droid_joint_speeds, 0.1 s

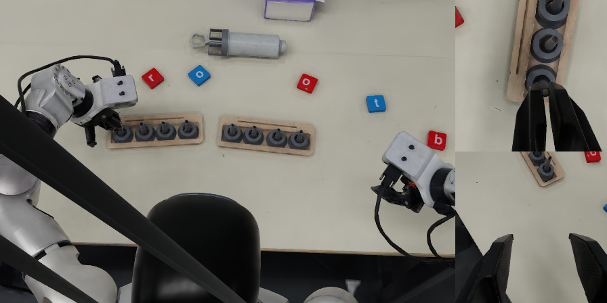R joints -119 -117 119 -13 54 15 55, 254 -249 154, 40 50 -77, 85 -51 11, 49. L joints -83 58 -91 40 -45 10 -64, 360 196 52, 11 -40 -91, -96 -28 1, 6. Camera -77 -31 955, 40 3 -91, 7 -100 0

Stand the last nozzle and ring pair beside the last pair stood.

[0.00, 0.00, 0.00, 0.00, 0.00, 0.00, 0.00, 0.40, 0.01, -0.01, 0.00, 0.00, 0.00, -0.01, 0.00, 1.00]
